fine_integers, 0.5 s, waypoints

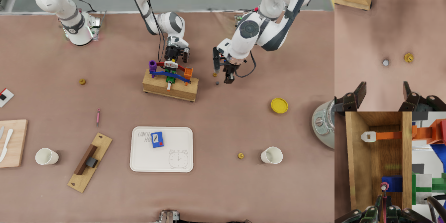R 325 -8 74, 98 -19 -10, 10 0 99, 8. L 318 299 84, 0 -1 -100, -100 -1 0, 60. Camera 852 20 1050, -33 -2 -94, -1 100 -2
32530,-821,7385,13646,11381,10096,780,31793,29918,8449,22348,-22025,60,6013

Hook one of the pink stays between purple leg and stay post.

33052,-927,7459,13755,10908,9832,0,31815,29908,8440,22349,-22026,52,6003
